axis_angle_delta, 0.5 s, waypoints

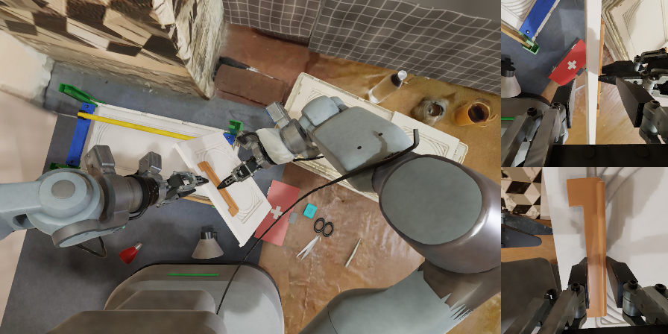R 318 -116 430, -46 76 -45, 32 -33 -89, 20. L 317 -66 480, 10 -46 -88, 46 -76 45, 44. Camera 303 -199 1137, 9 2 -100, 0 -100 -2

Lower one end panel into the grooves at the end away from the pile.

right rotation: -0.75 -0.01 0.66 0.1; gripper: 0.0
left position: 0.2 -1.3 -2.7; rotation: 0.46 0.56 0.69 0.6; gripper: 4.4
